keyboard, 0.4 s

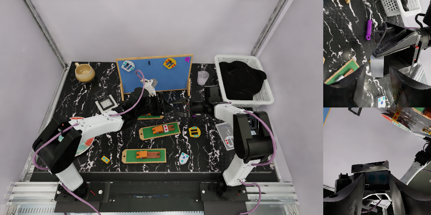R 69 736 465, -91 37 18, 3 49 -87, 37. L 49 724 459, 74 38 55, 63 -68 -38, 38. Camera 889, 2 84 54, 100 -2 0

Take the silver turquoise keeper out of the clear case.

R> x11 L> a1 r1 w1 k1 x30
